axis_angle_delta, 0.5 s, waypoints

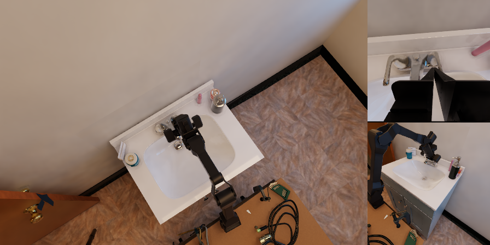R 526 -49 72, 63 -5 -77, -9 -100 -1, 0. Camera 195 135 1475, 22 -14 -96, -54 -84 0

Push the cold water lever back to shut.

position: 0.6 -2.9 -0.3; rotation: -0.02 -0.11 -0.99 2.9
